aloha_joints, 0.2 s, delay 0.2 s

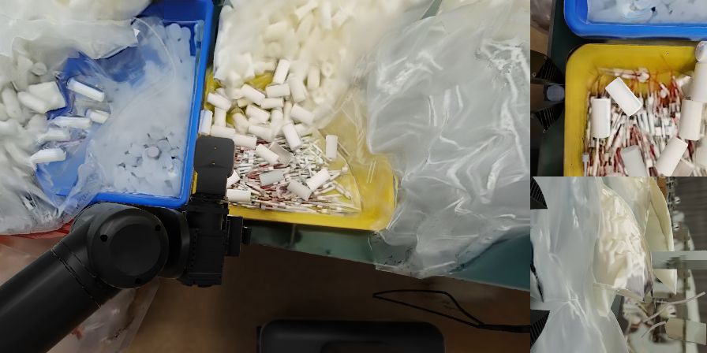R joints 9 -12 -57 -140 -3 55 77, 364 -437 246, 89 37 -27, 38 -92 -1, 94. L joints 37 85 15 -135 128 43 59, 260 308 21, 16 -1 -99, -8 -100 -1, 18. Camera 175 241 780, 22 0 -97, 2 -100 1
[0.650, 1.479, 0.269, -2.348, 2.238, 0.751, 1.034, 0.19, 0.159, -0.206, -0.992, -2.440, -0.061, 0.968, 1.350, 1.00]

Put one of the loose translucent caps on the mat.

[0.632, 1.492, 0.232, -2.347, 2.224, 0.733, 1.021, 0.12, 0.159, -0.206, -0.992, -2.440, -0.061, 0.968, 1.350, 1.00]
